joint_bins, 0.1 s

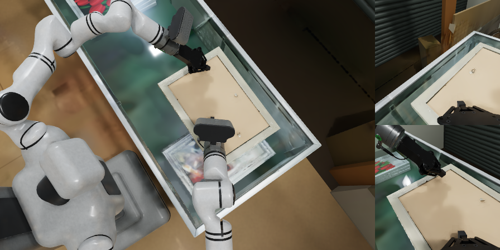R joints 54 70 -115 -100 -102 -57 189, 439 -31 54, 42 55 -72, 79 -61 -1, 0. L joints -47 -81 91 77 103 70 -158, 526 124 54, 51 -53 -68, -72 -69 0, 0. Camera 254 -167 919, 12 19 -97, 83 -55 0

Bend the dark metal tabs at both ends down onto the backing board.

120 125 134 142 147 128 95 0 129 130 124 119 117 134 147 0
